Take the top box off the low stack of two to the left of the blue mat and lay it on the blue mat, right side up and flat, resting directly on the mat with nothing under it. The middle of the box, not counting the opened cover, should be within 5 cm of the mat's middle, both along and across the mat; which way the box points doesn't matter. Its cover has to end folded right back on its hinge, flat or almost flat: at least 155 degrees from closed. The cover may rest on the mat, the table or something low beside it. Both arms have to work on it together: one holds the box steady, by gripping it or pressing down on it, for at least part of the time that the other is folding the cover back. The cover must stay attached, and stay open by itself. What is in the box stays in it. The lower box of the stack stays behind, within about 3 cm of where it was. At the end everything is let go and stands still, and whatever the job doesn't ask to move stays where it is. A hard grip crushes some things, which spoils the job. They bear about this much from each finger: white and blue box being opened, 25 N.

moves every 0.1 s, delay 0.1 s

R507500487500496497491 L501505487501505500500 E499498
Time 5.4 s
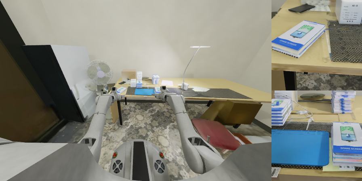C527 R566614446499544590600500501119e560593287 L453614444500544590600502499118e441593284 E500527

R515500474499492495491 L501510475502509500500
R520504467498491493495 L498515468501510500500
R516504479498495495500 L497511479501506500500
R516504478498495496490 L497509482501507500500
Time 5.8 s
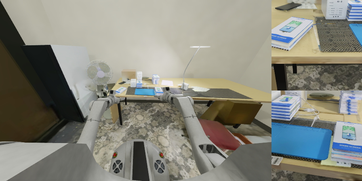C527 R571613437493545589599493512109e569596281 L454618434511542590599502487118e434595275 E500527

R517502472499492495490 L501509478502510499500
R523503467499491493500 L497511474502510500500
R514503478499494495500 L498509483501506501500
R514501479499494495491 L498507486501507501500
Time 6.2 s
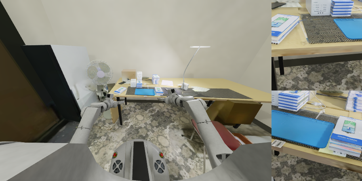C527 R578614427487548587597487522099e581598273 L455622426522541589597501475118e427595267 E500527

R515500473499492495490 L501505483502510499500
R521500469499491493495 L497509480502511500500
R512502479499494496500 L498508486501507500500
R512502479499494495491 L498507489501506500500
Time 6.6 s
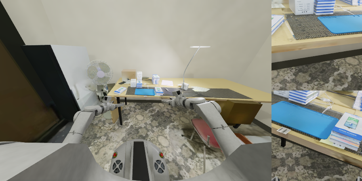C527 R584614417481550585593481532089e593596266 L455624420534538586593501463118e421593262 E500527

R514501472499491494490 L500505488501509500500
R519501468499490493495 L498507486502511500500
R511502479499494496500 L497504491501507500500
R510503479499494496490 L497504493501506500500
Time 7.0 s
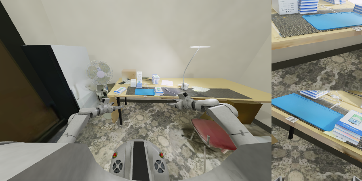C527 R589614408476552582587475542079e603593257 L456626415545537582587502451118e416591260 E500527

R514500472499492495490 L500501493502509500500
R516502470499491494500 L498502493502510500500
R508503479499493496500 L497499497502506500500
R508504482499495496500 L498499499502505500500
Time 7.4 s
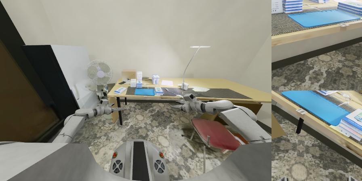C527 R594613398470555578581470551069e609590250 L456627412554535577581503442118e412588262 E500527

R509502483499495496500 L500498499501506499500
R508502484499495497500 L499498500501505499500
R507502487499496498500 L500498500501504500500
R506502490499497498500 L501499500501504500500
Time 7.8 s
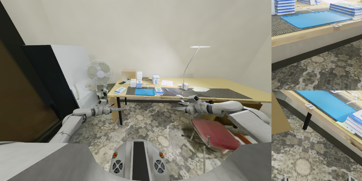C527 R598613392468557576576467556069e612587246 L456628412559534573577503436118e410586264 E500527

R505501492 L501498500501503500500
R505501493500498498500 L500498500501502500500
R504501493 L501498500501503500500
R505500494500498498500 L501498500
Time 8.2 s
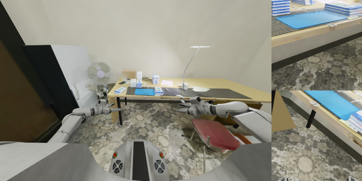C527 R599614389467557575574466558069e614586243 L456628411562534571574503433118e409585266 E500527

R504500494 L501498501501502499500
R504501495499499499500 L501498500
R502501497
R502499500 L501498500
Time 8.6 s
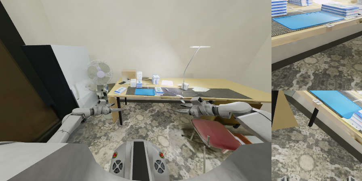C527 R600614388466558574572466560069e614585242 L456628411563533570573503432118e409585267 E500527

L501498500
hold
hold
B505500502
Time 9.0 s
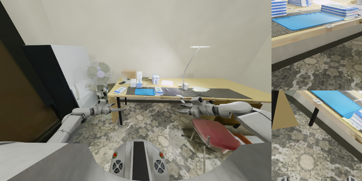C527 R600614388466559574572466560069e615585243 L456627411563533570573503432118e409584267 E500527

B510499504
B514498506
B518498506
B520497507
B521497508
B522496508
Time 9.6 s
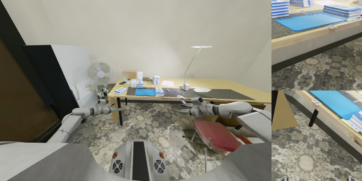C527 R597614385467559574573466559069e610585240 L454628411564533569572503431118e404585267 E500527

B522496508
B522495508
B522495507
B522495507
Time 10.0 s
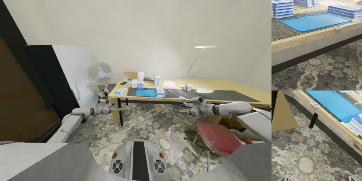C528 R598614391466559574572466560069e613585246 L455627415563533570573503432118e407585270 E500527

B522495507
B522495508
B522495508
B522495508
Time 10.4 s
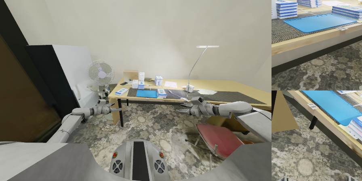C528 R596614384467559574573466560069e609585238 L453627408564533570573503432118e404585265 E500527

B522495508
B522495507
B522495507
B522495508
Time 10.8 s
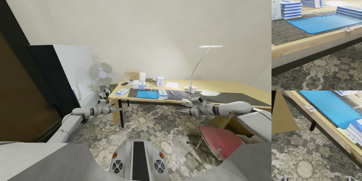C527 R597611385467559574573466560069e610582240 L453624410564533570573503432118e404582266 E500527

B521495508
B521495508
B521495508
B522495507
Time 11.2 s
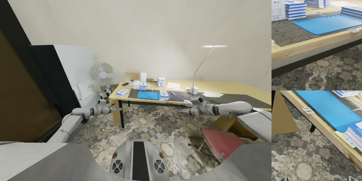C527 R597614382467559574573466559069e609585237 L453627407564533569573503431118e404585264 E500527

B522495507
B522495508
B522495508
B522495508
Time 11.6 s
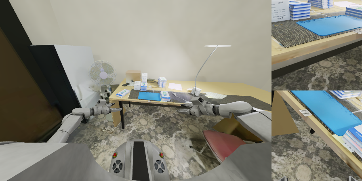C528 R600616383468559575574466558069e611587237 L457629410565533568572503430118e406587267 E500527

B522495508
B522495508
B522495507
B521495507
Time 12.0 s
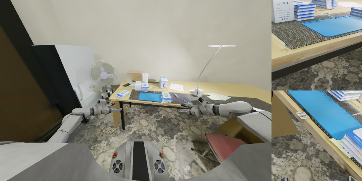C527 R597612385468559575574466558069e608584239 L453626412565533569572503430118e403583268 E500527

B521495507
B521495508
B521495508
B522495508
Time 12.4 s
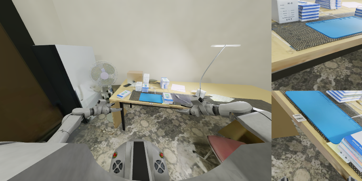C528 R596615386467559574573466560069e610586241 L453629411564533570573503432118e404586267 E500527

B522495508
B522495508
B522495508
B522495507
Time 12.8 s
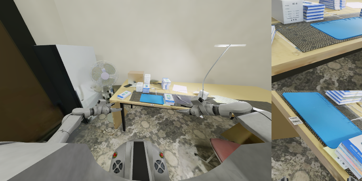C528 R599618382467559574573466559069e611589237 L455632407564533569573503431118e406589263 E500527

B521495507
B521495507
B521495508
B522496508
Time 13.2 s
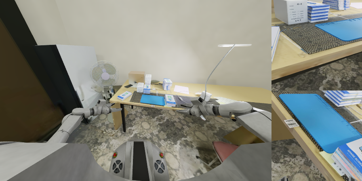C528 R598613387467559574573466559069e611585241 L454627412564533569573503431118e405584268 E500527

B522496508
B522496508
B522496508
B522496508
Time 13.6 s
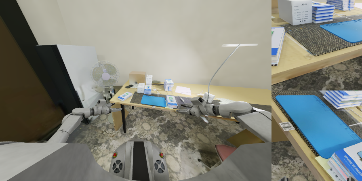C527 R597613387468559574573466559069e609584241 L453626412565533569572503431118e404583269 E500527

B522496507
B522497507
B522497507
B522497508
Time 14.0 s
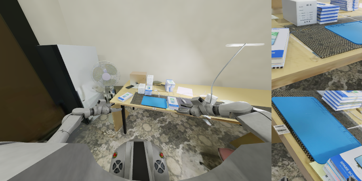C528 R598618385467559574573466559069e611589240 L455632410564533569573503431118e406589267 E500527

B522497508
B522498508
B522498508
B522498507
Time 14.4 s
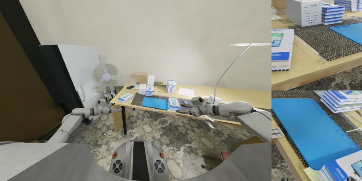C527 R598612385469559575574466558069e608583239 L455625413565533568571503430118e403583270 E500527

B522499508
B522499508
B522500508
B522500508
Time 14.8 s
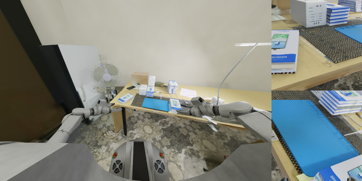C528 R595613389466559574572466560069e610584244 L452626413564533570573503432118e404584269 E500527

B522500507
B522499507
B522499508
B522499508
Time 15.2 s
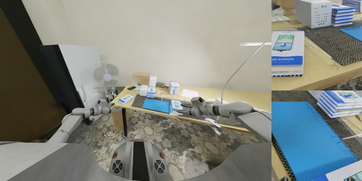C528 R598614386467559574573466559069e611585241 L454628411564533569573503431118e405585268 E500527

B523499508
B523500507
B523500507
B523500508
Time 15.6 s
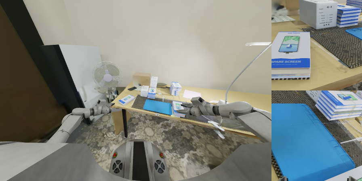C527 R598614387468559574573466559069e610585242 L454627413565533569572503431118e405584270 E500527

B522499508
B522499508
B522499508
B522499508
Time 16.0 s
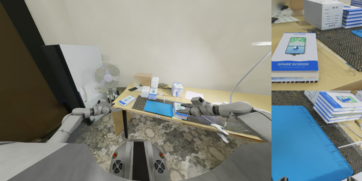C527 R599609386467559574573466560069e612580241 L455622411564533570573503432118e407579267 E500527

B523500507
B523500507
B523500507
B523499508
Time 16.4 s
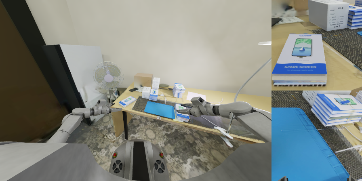C528 R599615385468559574573466559069e611586239 L456628411565533569572503431118e406585267 E500527

B523499508
B522499508
B517500505
B512501503
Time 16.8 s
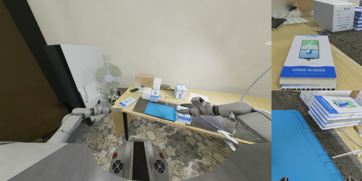C527 R599613385468559574573466559069e610584239 L455626411565533569572503431118e405583267 E500527

B508501502
B505501501
hold
hold
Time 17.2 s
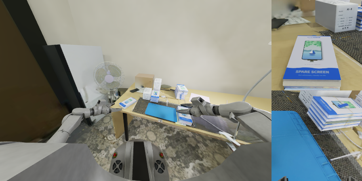C527 R599614386468559574573466559069e610585240 L456627412565533569572503431118e406584270 E500527

hold
L506505511
L510508519
L509507521500499501500
L507504518
L504502510
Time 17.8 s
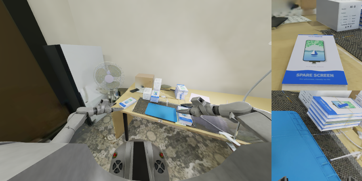C527 R599614386468559574573466559069e610585240 L460630418565533569572503431118e408584275 E500527

L504503508500499500495
L505506508500499501495
L505506507500500501495
L504504506500500500495
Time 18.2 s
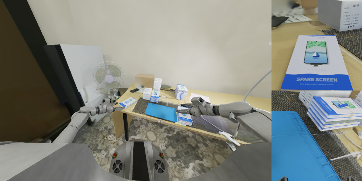C527 R599614386468559574573466559069e610585240 L462631421564533569572504431113e410584278 E500527

L504504506500500500495
L504504505500500500495
L503504505500500500495
L503504504
